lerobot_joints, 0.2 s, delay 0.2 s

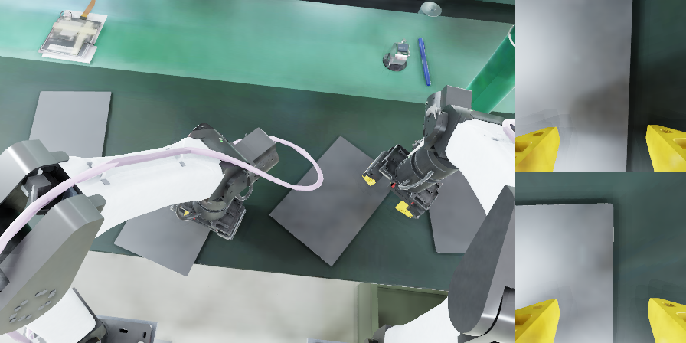R joints -9 99 63 -52 -8 27, 301 -254 40, 4 13 -99, -58 -80 -13, 60. L joints -41 101 59 -52 -9 -22, 224 71 18, 5 16 -99, -32 -93 -17, 60. Camera 5 -11 709, 42 0 -91, 10 -99 5
{"right_j1.pos": -8.8, "right_j2.pos": 99.1, "right_j3.pos": 63.0, "right_j4.pos": -52.3, "right_j5.pos": -7.7, "right_j6.pos": 27.1, "right_grip.pos": 64, "left_j1.pos": -40.5, "left_j2.pos": 100.5, "left_j3.pos": 58.6, "left_j4.pos": -52.1, "left_j5.pos": -9.0, "left_j6.pos": -22.3, "left_grip.pos": 64}

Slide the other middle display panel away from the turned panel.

{"right_j1.pos": -8.9, "right_j2.pos": 97.6, "right_j3.pos": 63.5, "right_j4.pos": -52.5, "right_j5.pos": -8.6, "right_j6.pos": 27.5, "right_grip.pos": 64, "left_j1.pos": -40.5, "left_j2.pos": 100.5, "left_j3.pos": 58.6, "left_j4.pos": -52.1, "left_j5.pos": -9.0, "left_j6.pos": -22.3, "left_grip.pos": 64}
